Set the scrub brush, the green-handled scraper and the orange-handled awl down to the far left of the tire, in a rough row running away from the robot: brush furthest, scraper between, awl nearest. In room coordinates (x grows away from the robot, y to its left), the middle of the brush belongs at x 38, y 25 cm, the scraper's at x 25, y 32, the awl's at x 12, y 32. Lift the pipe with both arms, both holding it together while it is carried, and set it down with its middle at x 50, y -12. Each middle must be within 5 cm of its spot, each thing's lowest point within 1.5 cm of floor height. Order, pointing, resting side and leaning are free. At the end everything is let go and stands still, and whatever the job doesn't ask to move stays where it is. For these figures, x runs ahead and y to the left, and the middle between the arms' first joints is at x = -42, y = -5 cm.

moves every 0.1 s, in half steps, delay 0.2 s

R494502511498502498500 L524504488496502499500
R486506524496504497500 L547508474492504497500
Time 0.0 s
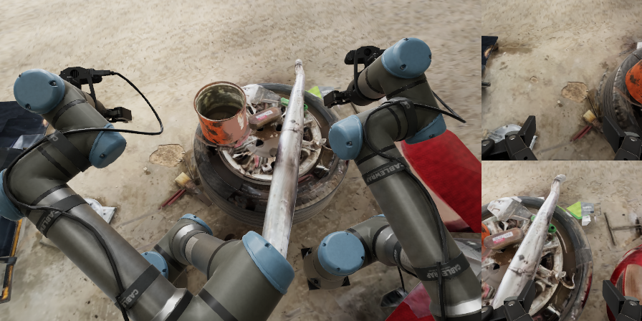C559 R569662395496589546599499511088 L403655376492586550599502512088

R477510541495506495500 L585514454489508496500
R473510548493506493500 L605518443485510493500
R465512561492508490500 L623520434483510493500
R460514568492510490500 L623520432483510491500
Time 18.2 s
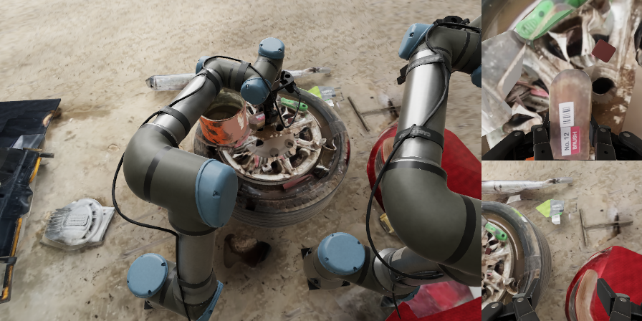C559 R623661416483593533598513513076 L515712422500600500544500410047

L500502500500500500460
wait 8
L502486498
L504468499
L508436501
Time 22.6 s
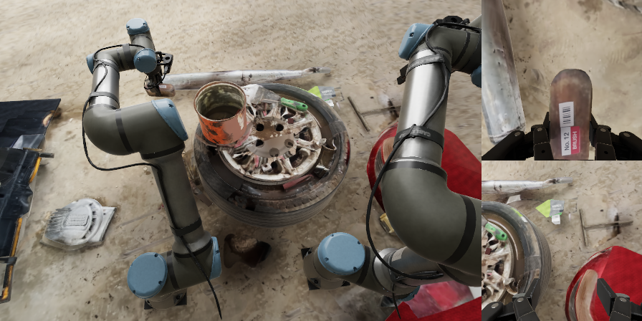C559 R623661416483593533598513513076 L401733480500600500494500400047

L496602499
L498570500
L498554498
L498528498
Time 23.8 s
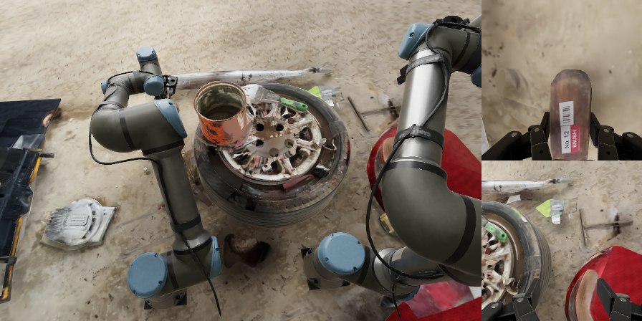C559 R623661416483593533598513513076 L400760480499600500493500400058

hold
hold
hold
L500474500
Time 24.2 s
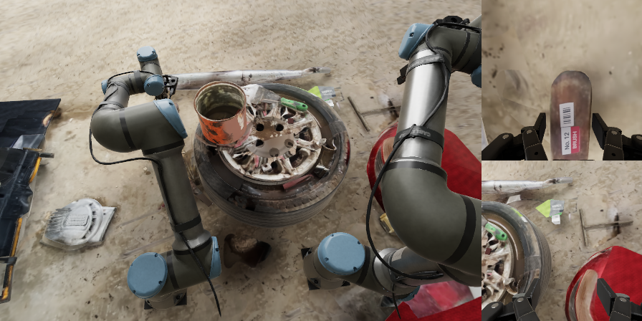C559 R623661416483593533598513513076 L400760480499600500493500400064

L500448500
L500402502
L500376502
L506358501
L513358498
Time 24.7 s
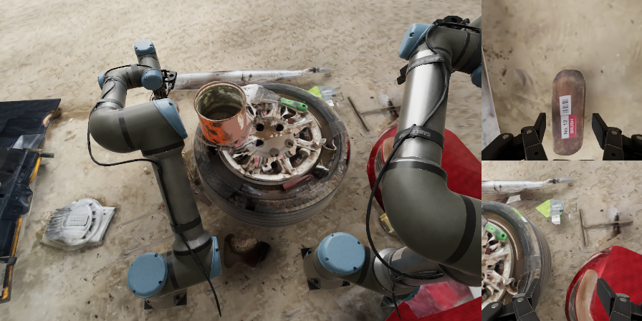C559 R623661416483593533598513513076 L400750480500600499493499400064

L527358495504502499500
L538362490
L557368486506504499500
L566374483506506501500
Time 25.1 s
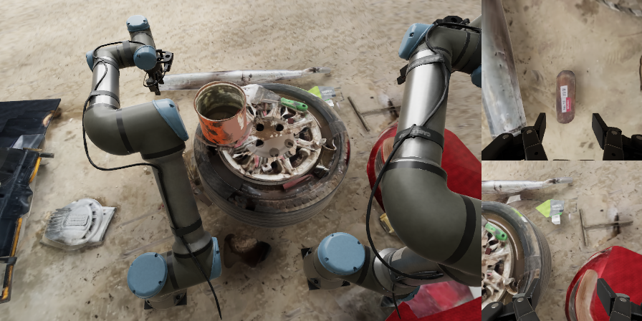C559 R623661416483593533598513513076 L404725479500600500492500400064

L583384476508508501495
L592392475508508501495
L605406469508508499493
L609418468508508499500
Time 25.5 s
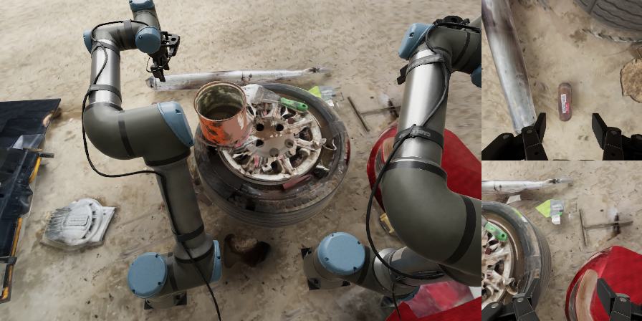C559 R623661416483593533598513513076 L417703476500600504488504401062

L616426465508508499495
L618434466508508501500
L622442464506510501500
L622448462506510501500
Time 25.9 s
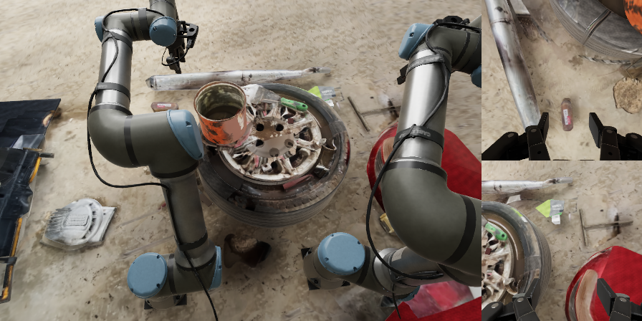C559 R623661416483593533598513513076 L437689470500600508483508402056

L627458461504508501500
L629464459504508501500
L631472460502508500500
L631474460502508500500
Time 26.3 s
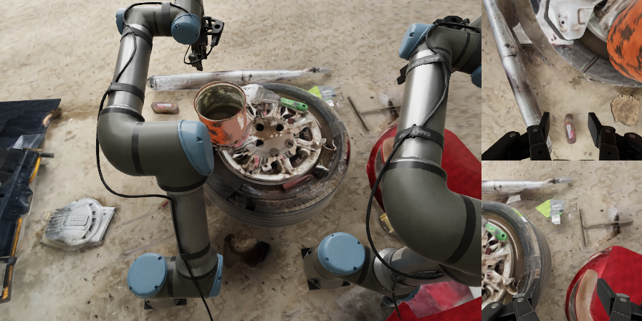C559 R623661416483593533598513513076 L460681464501599511477511403054

L630486462500508500500
L632490462500508500500
L630500462498508500500
L631504460498508500500
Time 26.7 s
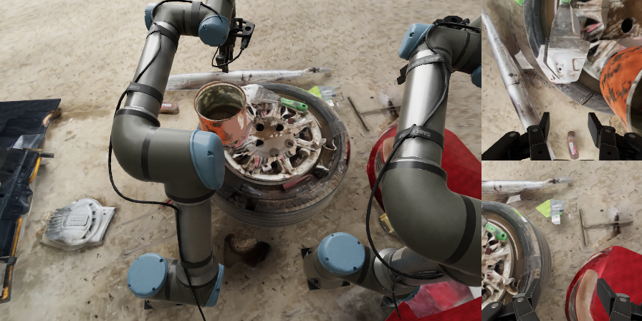C559 R623661416483593533598513513076 L485678456501599512471512405054

L630506462498508500500
L632506462498508500500
L632510462498506500500
L630514462498506500500
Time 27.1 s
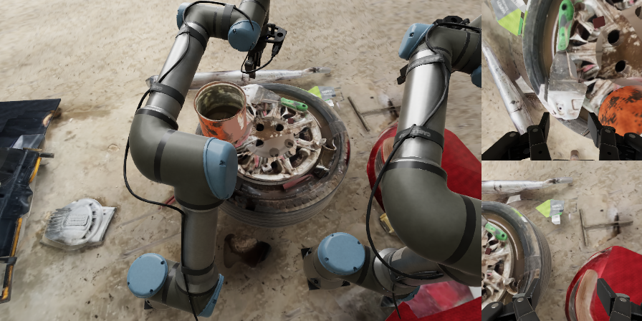C559 R623661416483593533598513513076 L509678449502599510466510406054

L622534466498506500500
L613552471496506499500
L576564485
L544564493
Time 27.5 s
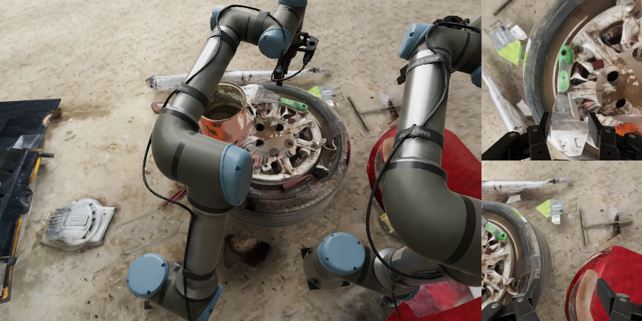C559 R623661416483593533598513513076 L532683442503600509462509408054

L512540500
L506518499
hold
hold
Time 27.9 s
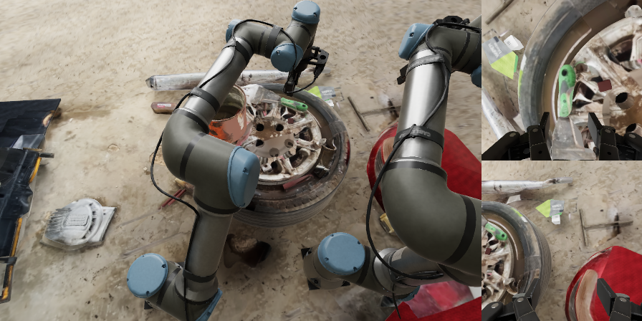C559 R623661416483593533598513513076 L540693441503600508461508408054

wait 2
L502514502500502500500
L502530502
L503556505500504500500
L505572505
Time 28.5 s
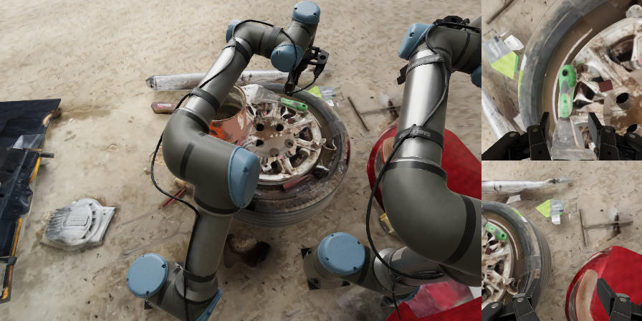C559 R623661416483593533598513513076 L541694441503600508461508408054

L505574505
L503568505
L501552504
L502542502
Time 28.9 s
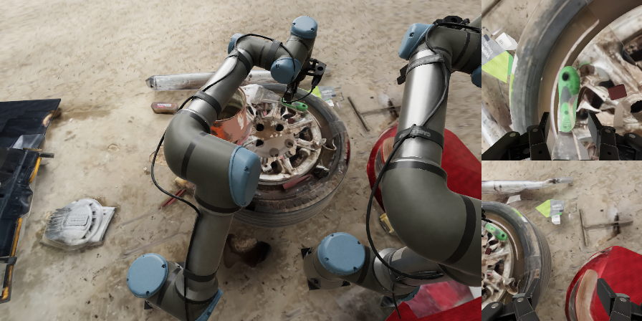C559 R623661416483593533598513513076 L541706442503600508460508409054

L502522500500502500460
L500512500500502500460
L500502500500502500460
L500502500500500500462
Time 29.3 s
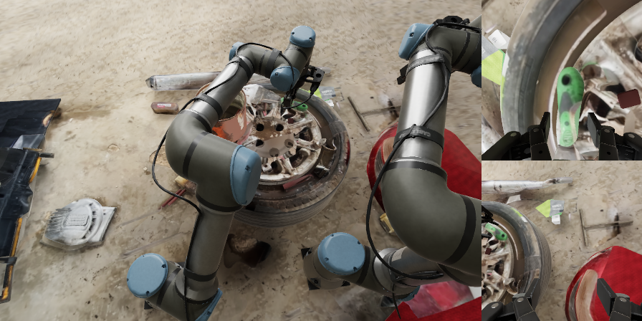C559 R623661416483593533598513513076 L542712443503600508460508409046

L500502500500500500470
L500502500500500500470
L498486498500500500470
L498470498
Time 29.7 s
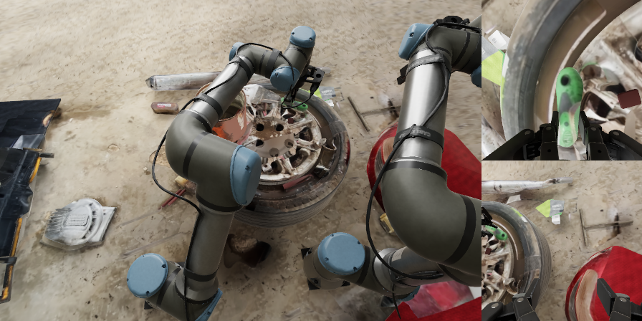C559 R623661416483593533598513513076 L542712443503600508459509409030

L497438495
L497412495
L491382492
L485364491
L456364498502498498490
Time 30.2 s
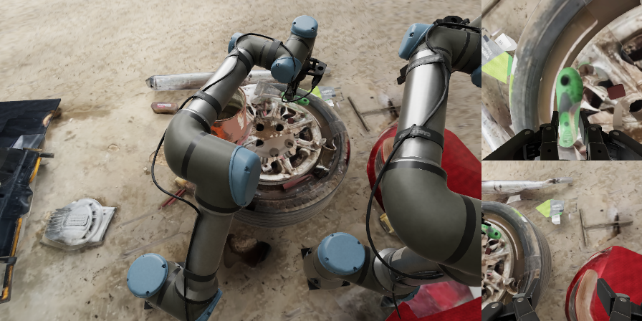C559 R623661416483593533598513513076 L541702442503600507459508409030

L430374504504496499490
L394408514504494499490
L377432519506494501490
L362466525506494501490
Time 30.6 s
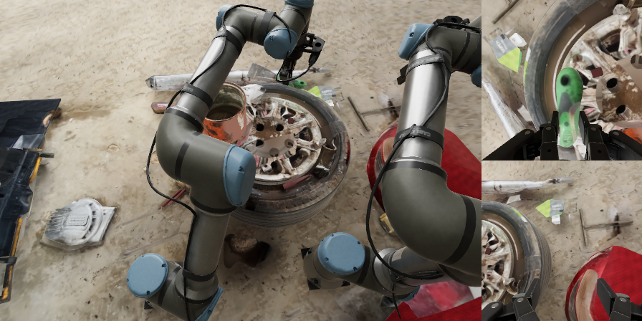C559 R623661416483593533598513513076 L533679442503600509461509409030

L361478527506494499490
L357486528506492499490
L357484528506492499490
L358488524506492499490
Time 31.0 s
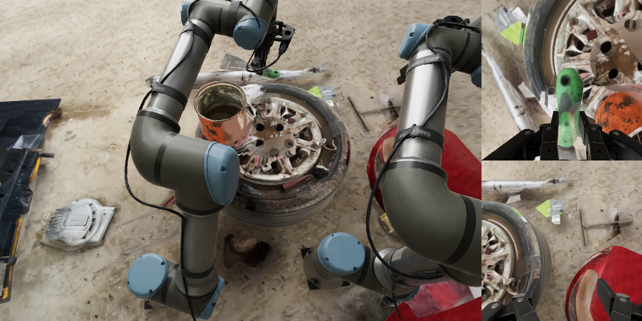C559 R623661416483593533598513513076 L508673446503599512464512407030

L358492522504494499490
L359502518504494499490
L357508516502492500490
L359518508502492500490
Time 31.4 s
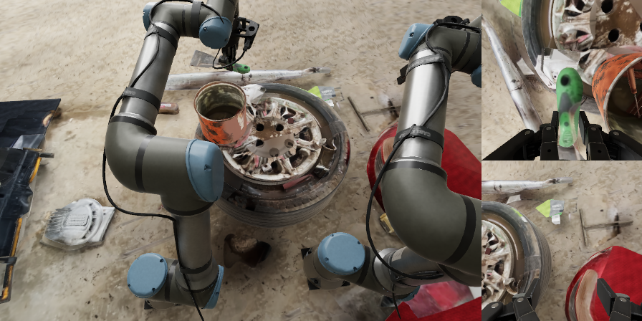C559 R623661416483593533598513513076 L482672451503599515469515406030

L359524504500492500490
L363536497500494498490
L365542495500492498490
L368550487498492498490
